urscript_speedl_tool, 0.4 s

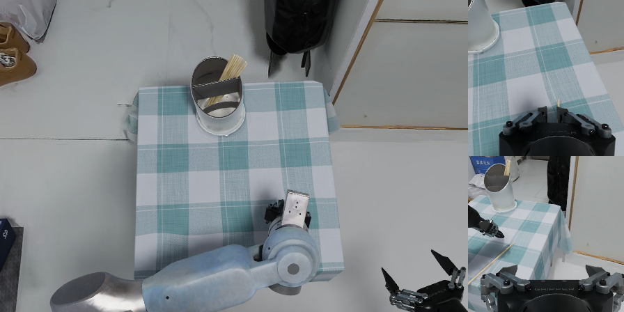R 331 957 142, -27 59 76, 94 1 33, 103. L 117 1070 284, 8 84 53, 98 3 -20, 16. Camera 1129, 0 94 35, 100 0 0

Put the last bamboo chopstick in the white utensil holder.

speedl(in_tool([0.000, 0.000, 0.000, 0.00, 0.00, 0.00]), a=5) # right
rq_move(0) # right
speedl(in_tool([-0.028, 0.024, 0.015, -0.04, -0.33, 0.00]), a=5) # left
rq_move(216) # left
